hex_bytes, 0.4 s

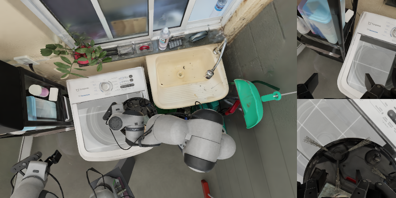R -166 1193 49, -2 99 14, 56 -11 82, 60. L -502 928 -162, -21 90 38, 87 0 49, 88. Camera 1311, 0 99 14, 100 0 0

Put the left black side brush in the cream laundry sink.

8017FE8858037F87FE510800800800800800800011
